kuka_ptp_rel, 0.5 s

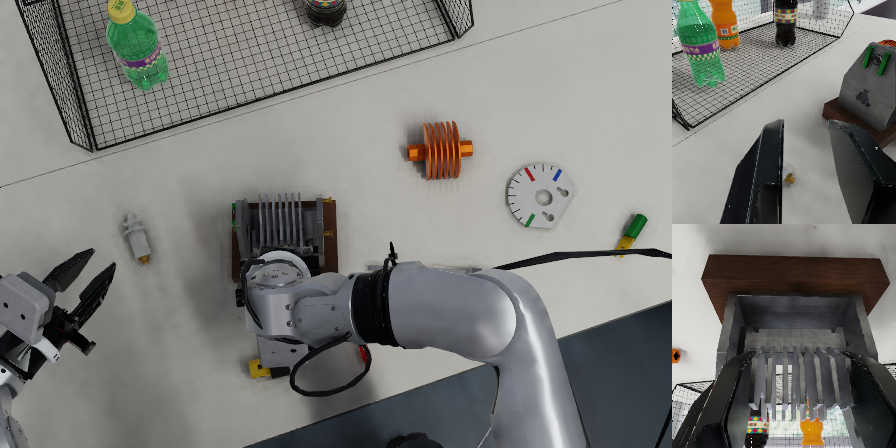R joints -114 -17 102 9 -9 7 64, 328 40 86, 48 -5 -88, 10 100 0, 46. L joints -17 51 17 14 -34 16 -60, 344 229 127, 72 -66 -20, -67 -74 0, 24. Camera 87 22 917, 31 -5 -95, -17 -99 0

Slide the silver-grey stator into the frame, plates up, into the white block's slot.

R: PTP_REL {A1 0.44, A2 0.54, A3 0.23, A4 5.14, A5 -0.18, A6 -4.45, A7 -1.03}
R: GRIP(0.0)
L: GRIP(24.1)
